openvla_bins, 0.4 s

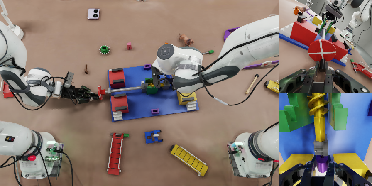R 192 -55 1057, 26 31 92, -13 -93 35, 33. L -242 24 1054, 94 20 29, 11 61 -78, 17. Camera 1027, -1 -35 -94

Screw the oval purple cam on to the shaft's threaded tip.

124 128 127 128 128 128 0 135 128 128 128 128 128 1
